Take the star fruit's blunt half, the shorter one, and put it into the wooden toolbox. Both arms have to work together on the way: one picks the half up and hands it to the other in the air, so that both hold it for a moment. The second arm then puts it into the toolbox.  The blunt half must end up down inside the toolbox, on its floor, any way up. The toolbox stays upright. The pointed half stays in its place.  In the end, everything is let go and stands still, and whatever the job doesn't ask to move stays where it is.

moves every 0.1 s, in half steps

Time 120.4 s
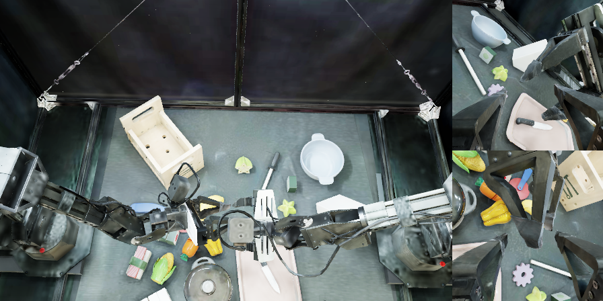C563 R502720315436570532502460592059 L503718318594519528534439428058

R501502502498504501500 L497496500497500500500
R504502505498510501500 L494494500493502501500
R508502503494518502500 L486480499484502500500
R511504504494522502500 L480464501479504500500
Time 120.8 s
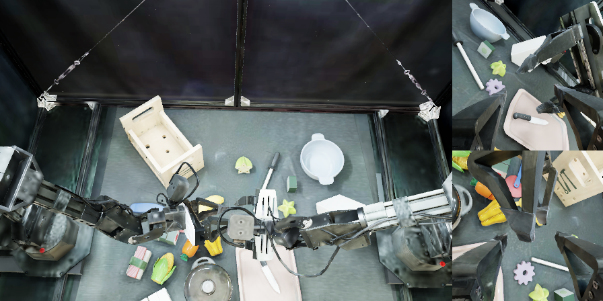C563 R504721316438570535510462592059 L501718316594522524533436431058

R514504504493530504500 L471450504470504499500
R517506504491536505500 L467442508463504500500
R517504507490540506500 L461438507460502503500
R515502508491542508500 L458436507460502506500
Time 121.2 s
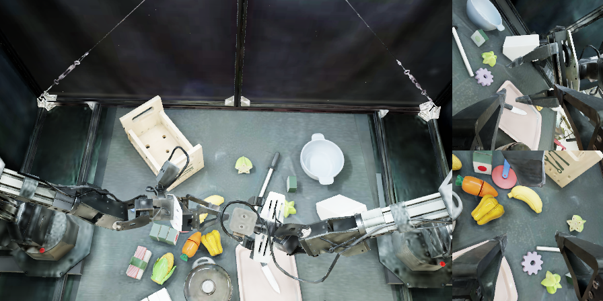C563 R508724318446572544531468589059 L495708316595529516533422447058

R514498507489542509500 L459436504458502507500
R511496504489542509500 L457438506461500510500
R511498506489544509500 L460438506463496516500
R512498508489544509500 L466432503463494516500
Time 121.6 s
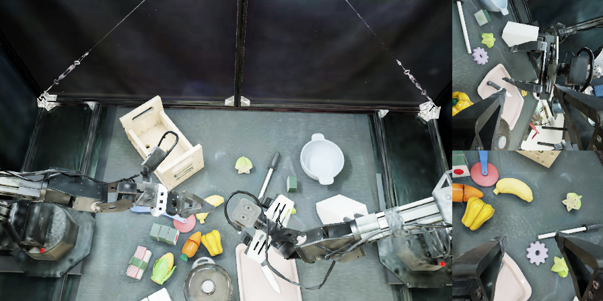C563 R512725320457573553556475579059 L487700316591540506540414468058

R512496508489544509500 L474440501468494518500
R505492503492528507500 L487456506482492513500
R504496502494526505500 L488460511489490518500
R505496503491534508500 L491466511490490519500
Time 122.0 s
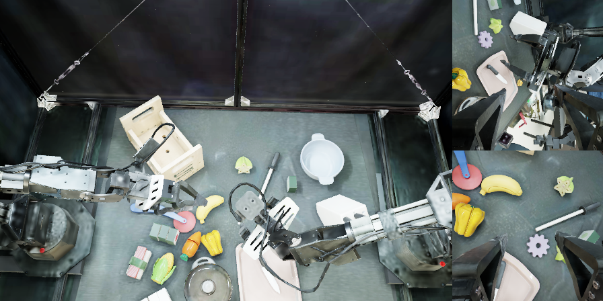C563 R515727321467575557571480567059 L483694315585552503552416484058

R510498505489542509500 L492466509489490518500
R512498505489544509500 L497474508492492512500
R515500508489544509500 L501478507494494508500
R514498507489544509500 L505480509
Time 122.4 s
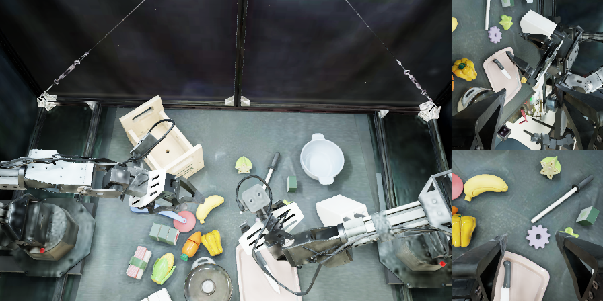C563 R519728321479578559587487547059 L481692315580560503560420490058

R515498511489544509500 L507482508
R515498514489544509500 L507486508
R515500514490546506500 L508486509
R515500514490546506500 L508486509
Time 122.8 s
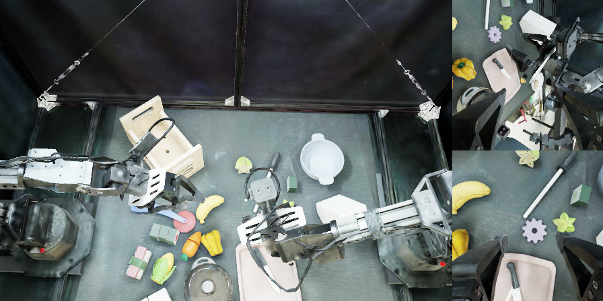C563 R523730323493581558597492523059 L482691316580560504560420491058

R516500512488546508500 L507488508
R515498514489546509500 L504496505
R516500512489546509500
R516500512490546506500
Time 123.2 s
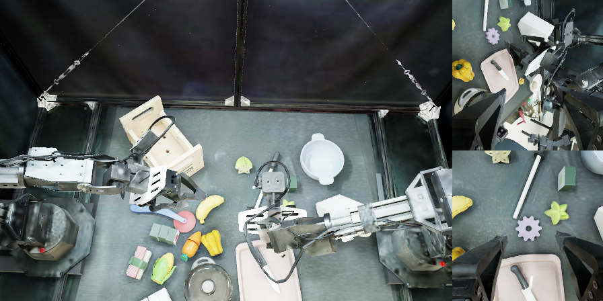C563 R527732324505585552600497496059 L482691316580559504559420491058

R512500511488544508500
R516502512490544506500
R516500512491546508500
R516500512491546508500
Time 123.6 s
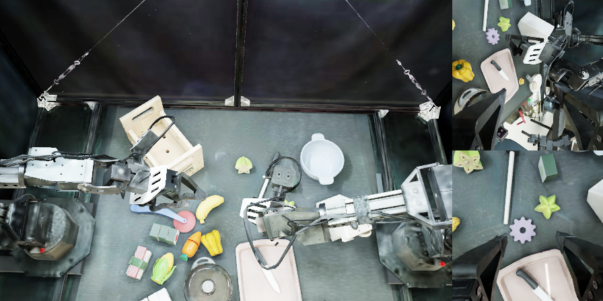C563 R530734325515589544595499469059 L482691316580559504559420491058

R515502511490544506500
R508498509494530505500
R507496508494526505500
R505498506494528505500
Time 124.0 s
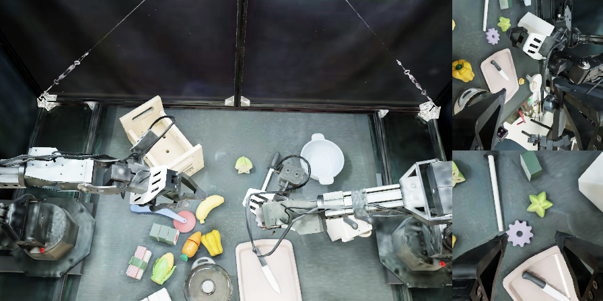C563 R533735325521591536587499451059 L482691316580559504559420491058

R506498510494528505500
R508496512494526505500
R508496509494526505500
R507496508495522504500
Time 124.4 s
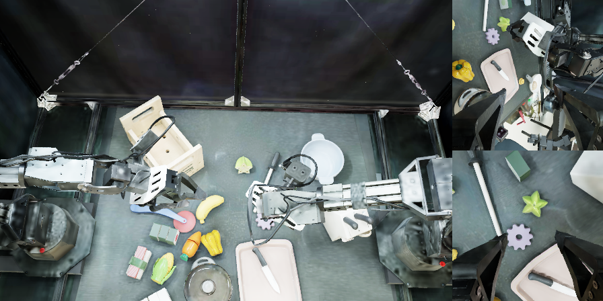C563 R535736326524593528579499439059 L482691316580559504559420491058

R505496506497518503500
R505494506498512501500
R501492504500506503500
R501492504
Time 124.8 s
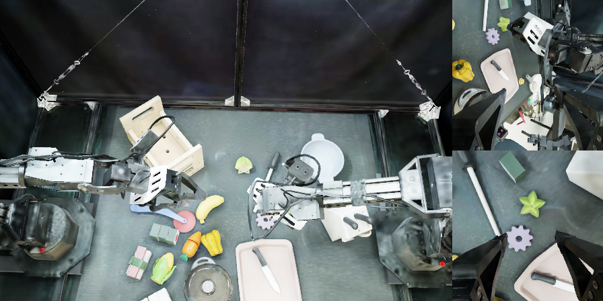C563 R535737326524594526575498434059 L482691316581559504559420491058

R501492504
R501490504
R501492504
R501492504
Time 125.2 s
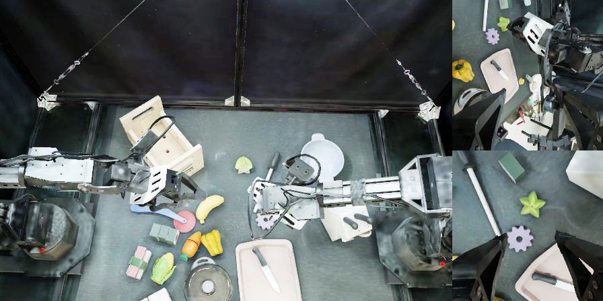C563 R535736327525594526575499434059 L482690316581559504559420491058

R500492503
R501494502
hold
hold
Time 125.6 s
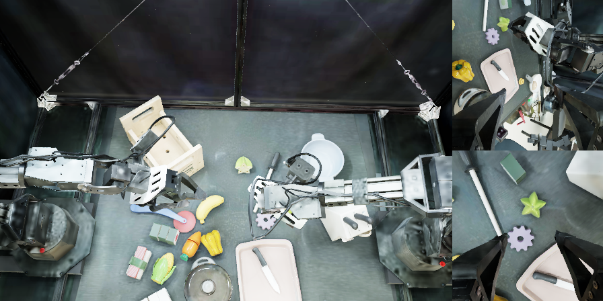C563 R535736327524594526575499434059 L482690316581559504559420491058

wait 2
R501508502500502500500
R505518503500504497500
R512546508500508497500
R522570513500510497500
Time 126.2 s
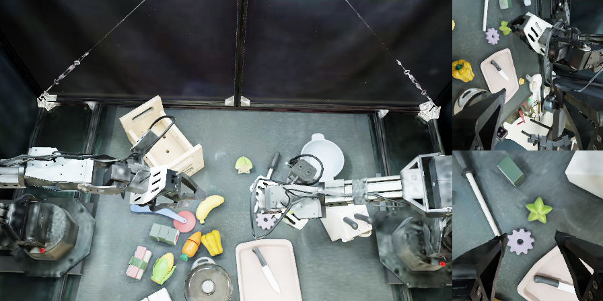C563 R537739328524594525572500431059 L482690316581559504559420491058

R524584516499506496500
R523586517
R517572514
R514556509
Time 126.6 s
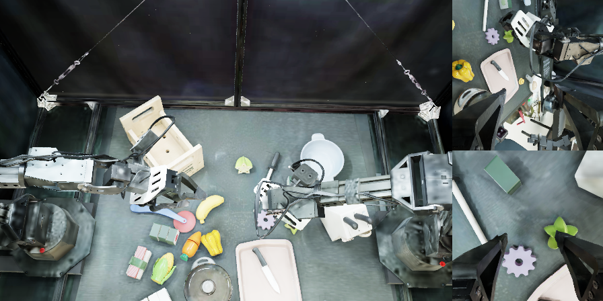C563 R539749330524594525571500430059 L482690316581559504559420491058

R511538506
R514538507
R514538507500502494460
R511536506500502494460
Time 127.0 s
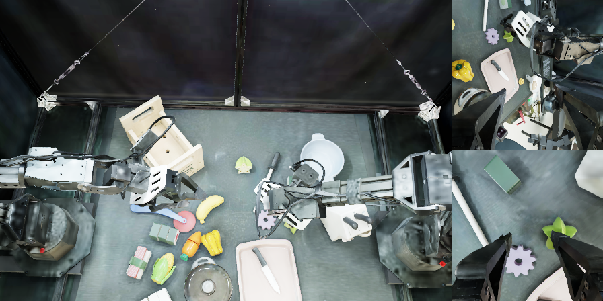C563 R539749330523594525571501430038 L482690316581559504559420491058

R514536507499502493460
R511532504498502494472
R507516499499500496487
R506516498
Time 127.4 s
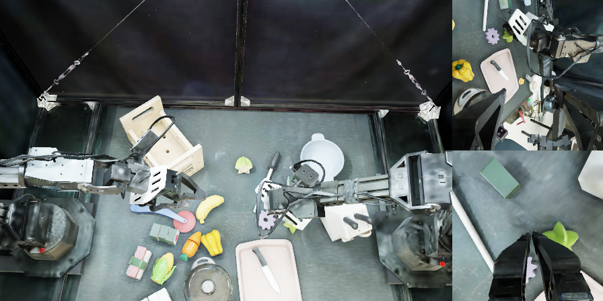C563 R540751331524594525571500429000 L482690316581559504559420491058

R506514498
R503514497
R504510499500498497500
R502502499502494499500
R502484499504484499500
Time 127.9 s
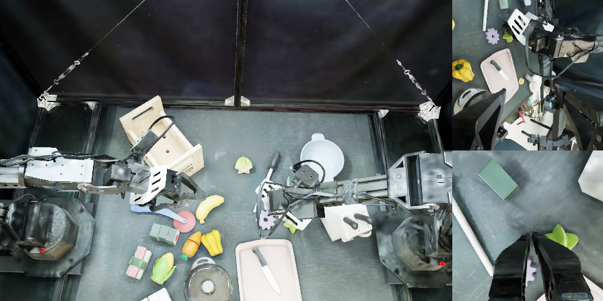C563 R541752331525593526572500430000 L482690316581559504559420491058

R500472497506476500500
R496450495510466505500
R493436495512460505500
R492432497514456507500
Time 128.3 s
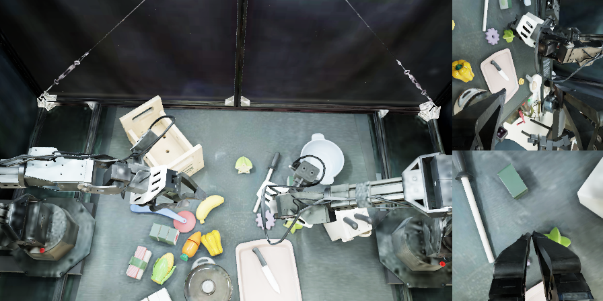C563 R541745332518592535584504445000 L482690316581559504559420491058

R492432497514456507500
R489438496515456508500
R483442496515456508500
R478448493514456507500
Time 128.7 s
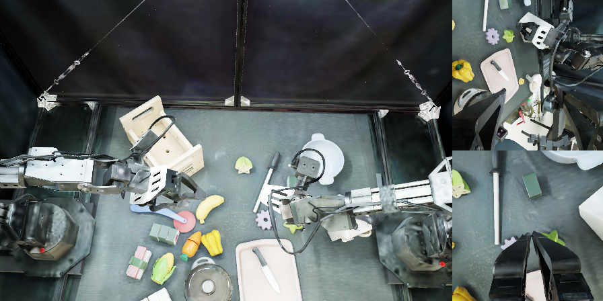C563 R539735332505589545594510469000 L482690316581559504559420491058

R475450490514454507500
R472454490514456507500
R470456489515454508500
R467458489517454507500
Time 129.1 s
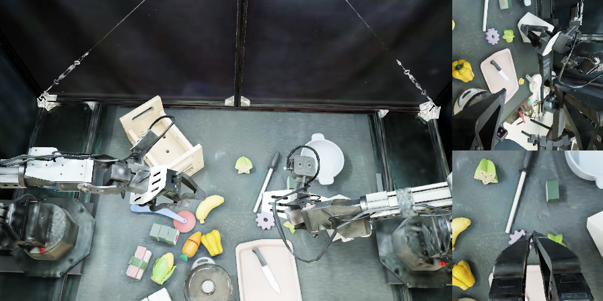C563 R535728331490585552599515495000 L482690316581559504559420491058

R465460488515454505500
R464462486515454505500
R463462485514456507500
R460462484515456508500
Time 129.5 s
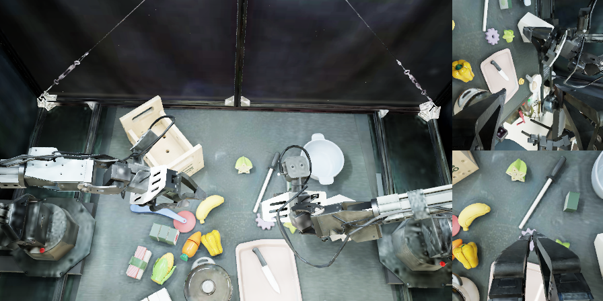C563 R529723330474580554596517522000 L482690316581559504559420491058

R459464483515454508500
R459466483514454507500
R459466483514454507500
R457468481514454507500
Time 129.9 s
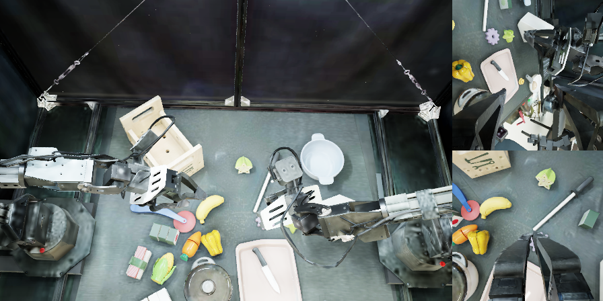C563 R522718328458575551586517548000 L482690316581559504559420491058

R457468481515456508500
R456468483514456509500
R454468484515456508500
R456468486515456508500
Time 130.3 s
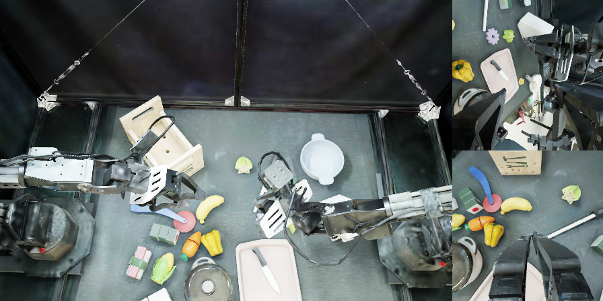C563 R515714325443570543570514570000 L482690316581559504559420491058

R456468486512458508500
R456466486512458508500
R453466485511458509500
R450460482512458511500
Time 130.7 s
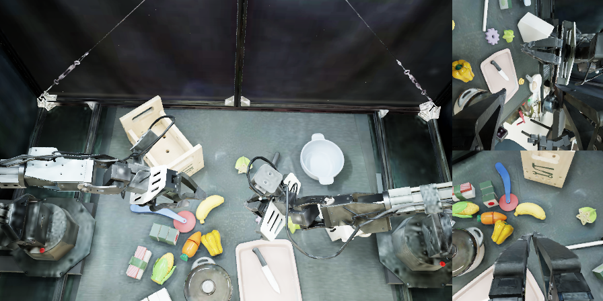C563 R509712322432566531548508587000 L482690316581559504559420491058

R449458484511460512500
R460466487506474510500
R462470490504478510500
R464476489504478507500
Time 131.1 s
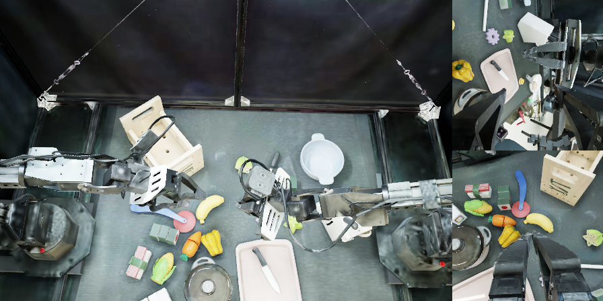C563 R504708320425562522531504595000 L482690316581559504559420491058

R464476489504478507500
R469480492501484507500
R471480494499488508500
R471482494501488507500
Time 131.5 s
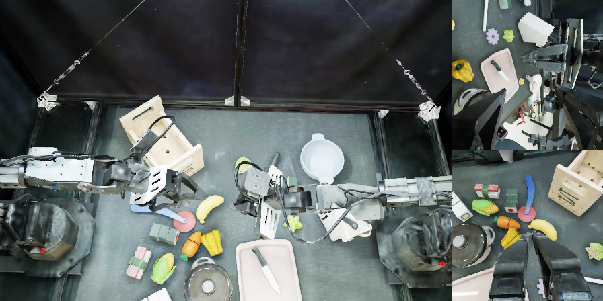C563 R501706319422561515520501598000 L482690316581559504559420491058

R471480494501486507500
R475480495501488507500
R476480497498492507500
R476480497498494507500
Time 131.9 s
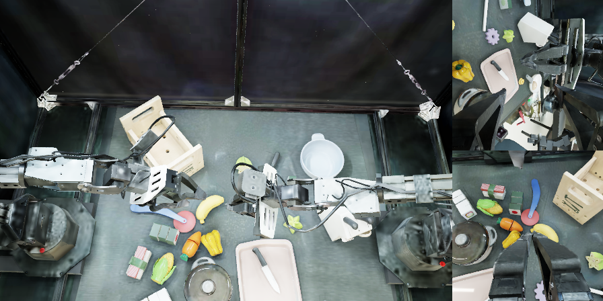C563 R499705318421560510512500599000 L482690316581559504559420491058

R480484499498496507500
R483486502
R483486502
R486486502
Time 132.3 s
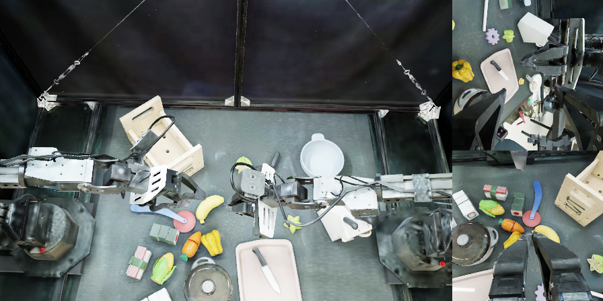C563 R498705318420559509511500599000 L482690316581559504559420491058

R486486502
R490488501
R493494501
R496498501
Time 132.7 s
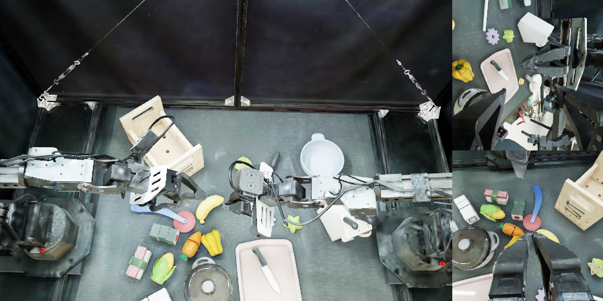C563 R496703318419558509511501599000 L482690316581559504559420491058

hold
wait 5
R503502500499504498540
R506504500497510497540
R511510498496516498540
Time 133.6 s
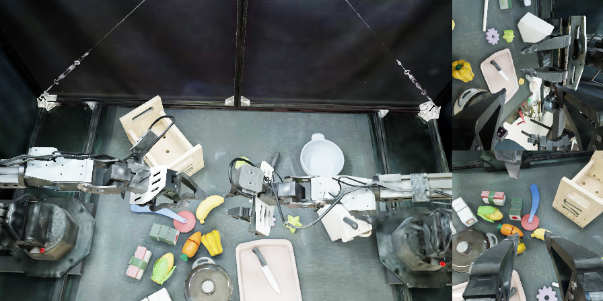C563 R497704320419558512517503598036 L482690316581559504559420491058

R515512493495518497529
R523520493495524494515
R532528494493530492506
R536528495493534492500
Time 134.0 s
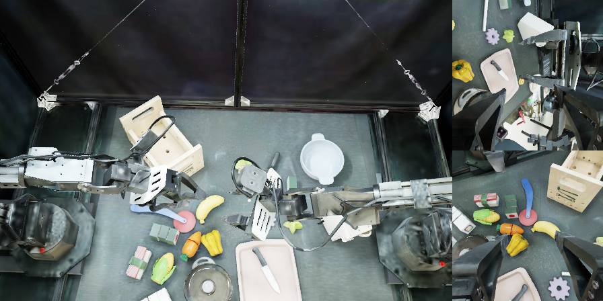C563 R499707319424561522535511593058 L482690316581559504559420491058

R537526497493536492500
R538528498493538492500
R538528498493538492500
R538532498492538491500
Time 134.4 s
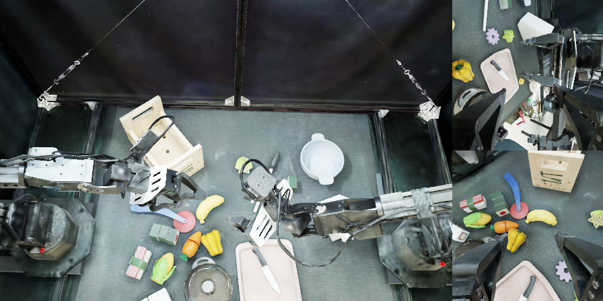C563 R504710319432565535557516581058 L482690316581559504559420491058

R540536500491540489500
R538536501491542489500
R534532500489542491500
R533528498489542494500
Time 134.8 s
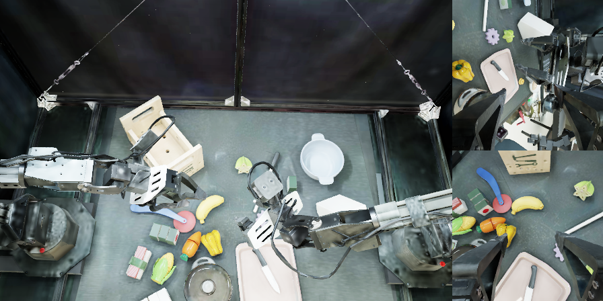C563 R511716319447571546577518562058 L482690316581559504559420491058

R531524499489542494500
R531524499489540494500
R533526498489540494500
R533526498489542494500
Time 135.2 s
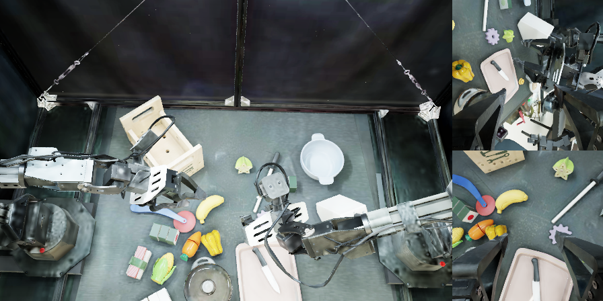C563 R516720319461576552590520538058 L482690316581559504559420491058

R533524498489542494500
R533524498489542494500
R534524500488542492500
R534524497488542492500
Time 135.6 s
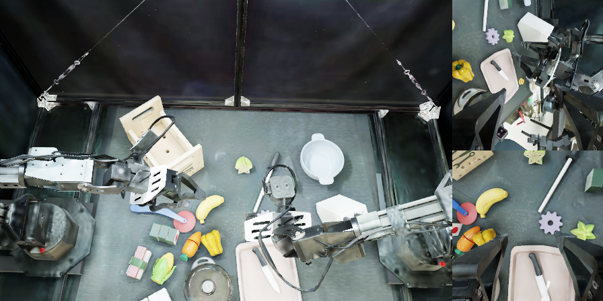C563 R521725318478582553597519512058 L482690316581559504559420491058

R536524498489542494500
R535522501489544494500
R535524504489544494500
R535524504488544492500
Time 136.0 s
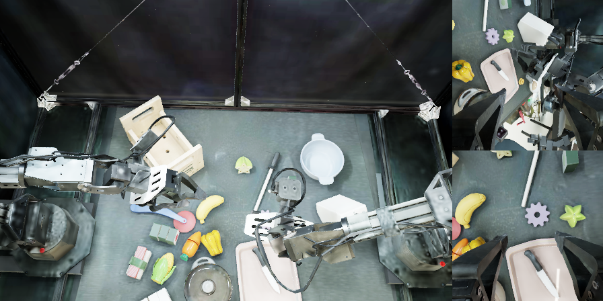C563 R526729317493586550598516485058 L482690316581559504559420491058

R536524505488544492500
R536522505488544492500
R538522504488544492500
R537524503488544492500
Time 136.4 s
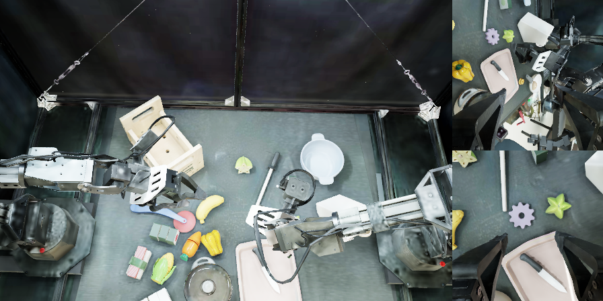C563 R531733317508591542590511459058 L482690316581559504559420491058

R537524503489542491500
R527514503495528494500
R525512502495524494500
R524512500495524494500
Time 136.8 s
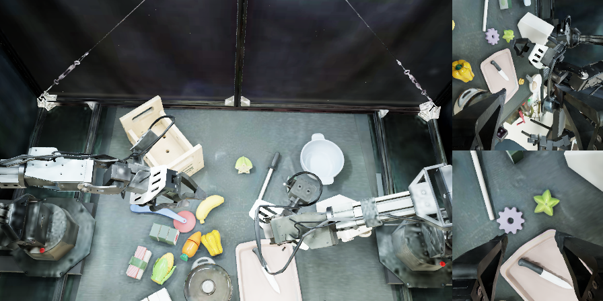C563 R535736317517592534582506443058 L482690316581559504559420491058

R527514503495526494500
R521510503496520495500
R522508504498518494500
R524508503496518493500
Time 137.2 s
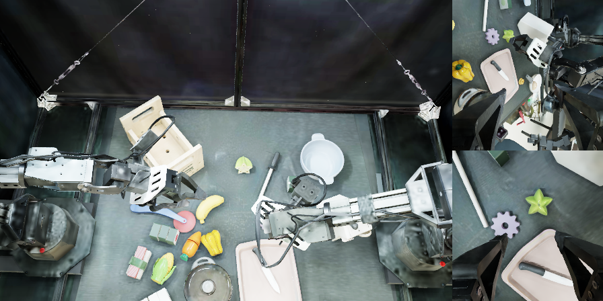C563 R536738316522593528574503433058 L482690316581559504559420491058

R524508503496516493500
R521508503498516494500
R521508503498514494500
R518506503499510496500
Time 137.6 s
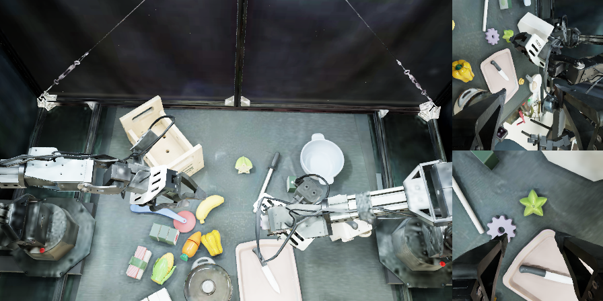C563 R538739316524594524569500427058 L482690316581559504559420491058

R518504503500506494500
R517504504502502493500
R517502504502502493500
R515502502503502495500
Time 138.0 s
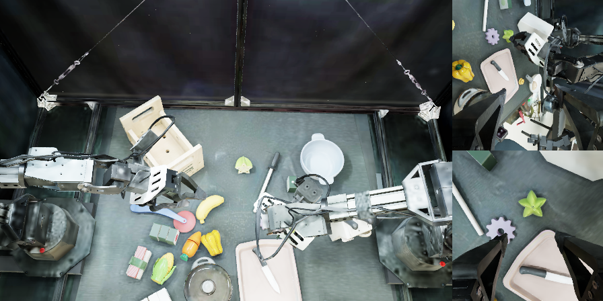C563 R538739316525594523568500427058 L482690316581559504559420491058

R514500504
R513500502
R511502501
R508502501
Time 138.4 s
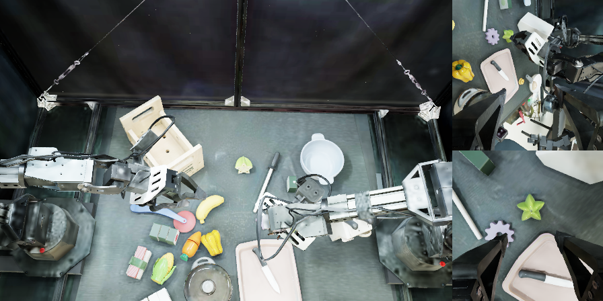C563 R539740317527593524567499426058 L482690316581559504559420491058

R504500499
hold
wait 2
R500504500
R504512502498498501500
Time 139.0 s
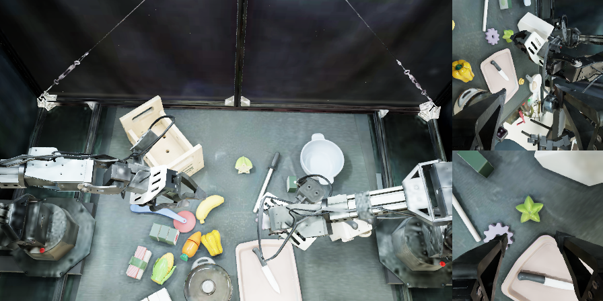C563 R540740317528593524567499426058 L482690316581559504559420491058

R507530505498496501500
R511540506
R509536508498496501500
R509536508
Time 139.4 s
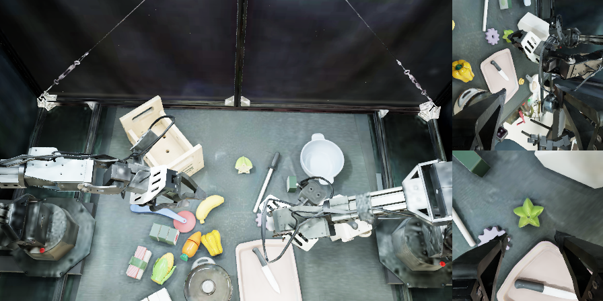C563 R542745317526594524569500427058 L482690316581559504559420491058

R509534511
R508534509
R505530509
R507526508
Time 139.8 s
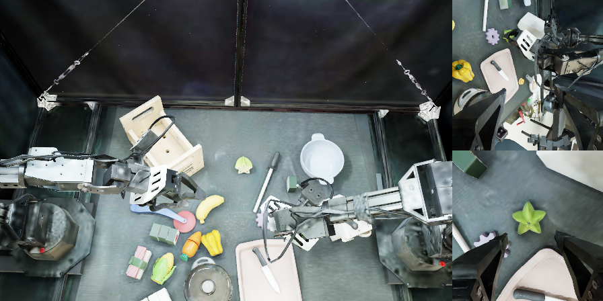C563 R543749318525594524569500428058 L482690316581559504559420491058

R507524508
R507524508
R505522509
R505518506
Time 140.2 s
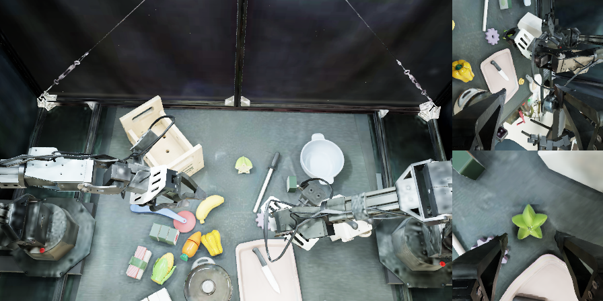C563 R543751319525594524569500428058 L482690316581559504559420491058

R504516505
R505514503
R503510503
R501508504
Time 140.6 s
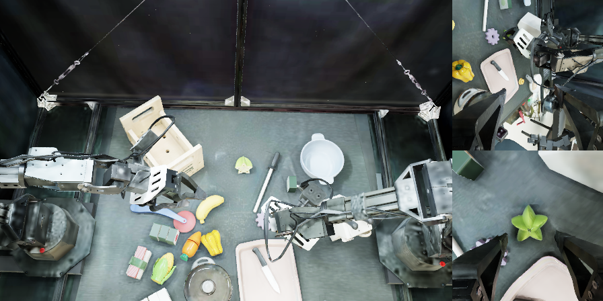C563 R544752319525594524569500428058 L482690316581559504559420491058

R503508503
R503508503
R501506504
hold
